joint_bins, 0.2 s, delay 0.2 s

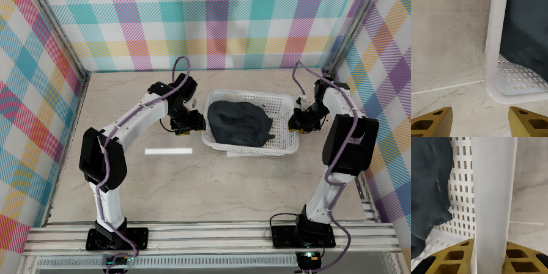R joints -11 113 87 -65 -20 -5, 371 -322 84, 5 34 -94, -10 -93 -35, 12. L joints -32 110 97 -63 14 -34, 335 47 151, 7 -33 -94, -1 -94 33, 46. Camera -172 -2 965, 51 1 -86, -1 -100 -2

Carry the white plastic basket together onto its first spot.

128 127 127 128 128 128 0 128 129 128 128 129 127 125
